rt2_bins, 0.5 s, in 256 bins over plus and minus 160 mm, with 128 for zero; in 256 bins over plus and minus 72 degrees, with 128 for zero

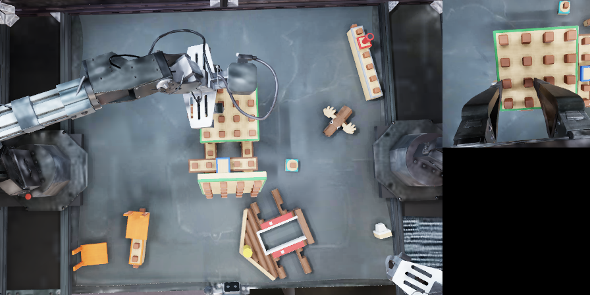R -218 -344 189, -1 0 -100, -51 -86 1, 58. L 145 20 182, 1 -41 -91, -100 -1 0, 45. Camera -8 15 856, 7 1 -100, -3 -100 -1

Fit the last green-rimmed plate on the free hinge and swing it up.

0 128 128 128 128 128 128 27 129 129 124 128 128 128 255
